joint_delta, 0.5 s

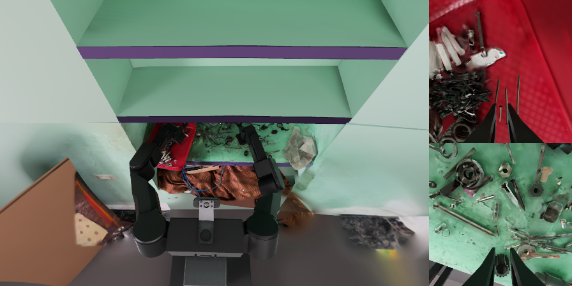R joints -55 17 33 -58 -37 8 89, 611 -198 64, 21 6 -98, 42 -91 4, 16. L joints 71 -21 -79 36 71 -21 -62, 648 199 24, 21 -16 -96, -60 -80 0, 13. Camera -166 -35 1258, 54 1 -84, 1 -100 0

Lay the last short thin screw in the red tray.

R450475572638449531476501 L500500500500500500500501
